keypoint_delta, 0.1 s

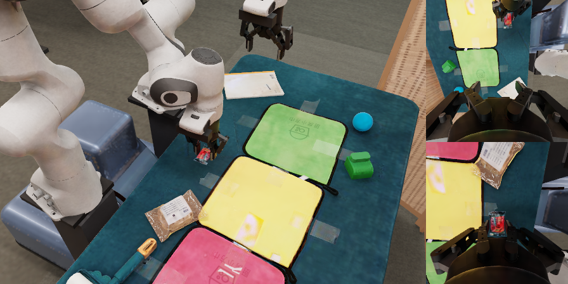R -23 809 737, -2 100 1, -90 -3 43, 39. L 145 594 916, 2 100 2, -86 1 52, 85. Camera 904, 0 72 69, 100 0 0

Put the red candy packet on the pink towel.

R497495464472499513542502480
